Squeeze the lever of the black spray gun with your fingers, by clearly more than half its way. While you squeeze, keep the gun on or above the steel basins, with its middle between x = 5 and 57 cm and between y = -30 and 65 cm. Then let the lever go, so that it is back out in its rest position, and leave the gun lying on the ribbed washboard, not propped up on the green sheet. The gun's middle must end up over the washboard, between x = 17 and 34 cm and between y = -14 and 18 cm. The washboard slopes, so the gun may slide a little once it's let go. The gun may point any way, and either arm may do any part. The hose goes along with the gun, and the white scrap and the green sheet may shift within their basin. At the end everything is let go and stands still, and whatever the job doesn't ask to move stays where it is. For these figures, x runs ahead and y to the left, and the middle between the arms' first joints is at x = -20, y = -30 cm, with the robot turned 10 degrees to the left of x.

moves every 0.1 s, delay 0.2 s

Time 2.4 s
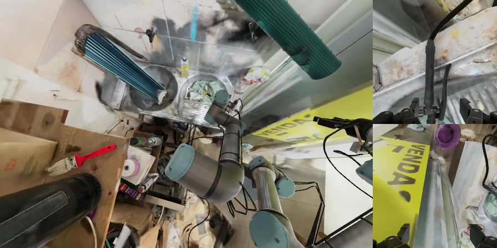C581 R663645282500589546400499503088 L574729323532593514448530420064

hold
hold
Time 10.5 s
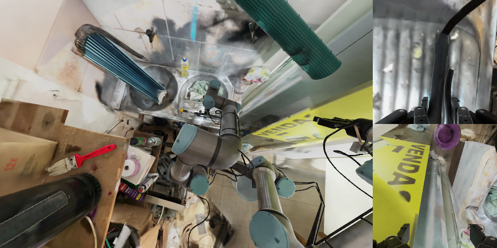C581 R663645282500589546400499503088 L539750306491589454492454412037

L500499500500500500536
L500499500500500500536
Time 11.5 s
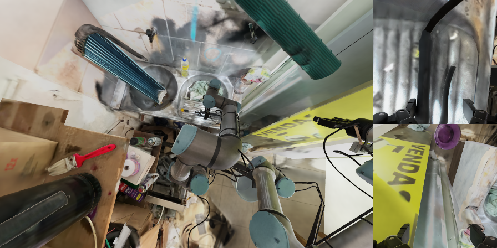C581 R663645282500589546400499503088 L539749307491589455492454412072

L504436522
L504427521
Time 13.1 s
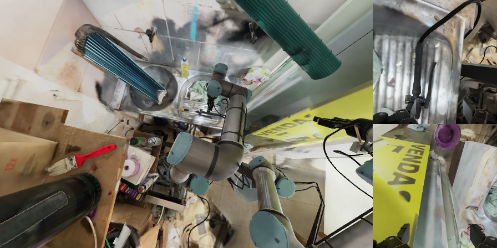C581 R663645282500589546400499503088 L541722314491589455492454412072

hold
hold
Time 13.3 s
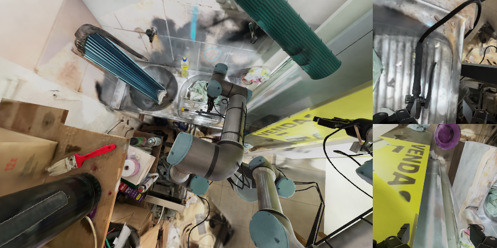C581 R663645282500589546400499503088 L541722314491589455492454412072

hold
hold
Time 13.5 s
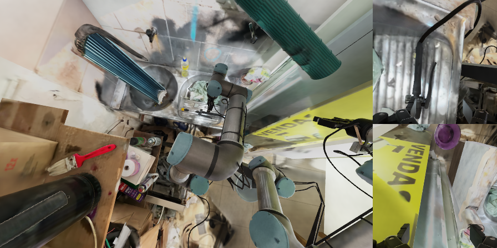C581 R663645282500589546400499503088 L541722314491589455492454411072

hold
hold
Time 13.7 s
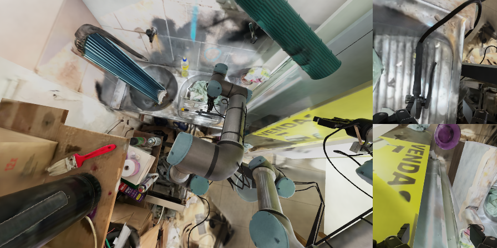C581 R663645282500589546400499503088 L541722314491589455492454411072

hold
hold
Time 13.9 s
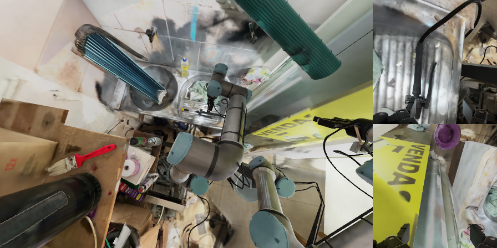C581 R663645282500589546400499503088 L541722314491589455492454412072

done
